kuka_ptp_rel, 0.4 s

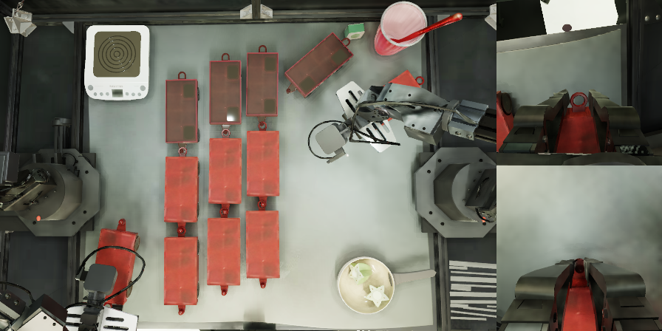R joints -32 -1 40 -1 51 -65, 152 -226 43, 0 1 -100, 82 57 1, 8. L joints -53 0 30 -7 70 -130, -249 314 90, 2 16 -99, 13 98 16, 21. Camera 2 -6 850, 7 3 -100, 0 -100 -3

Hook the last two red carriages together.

R: PTP_REL {A1 1.75, A2 -6.11, A3 -2.32, A4 0.05, A5 8.60, A6 0.99}
R: GRIP(0.0)
L: PTP_REL {A1 12.80, A2 4.77, A3 -7.04, A4 6.66, A5 4.11, A6 39.42}
L: GRIP(0.0)
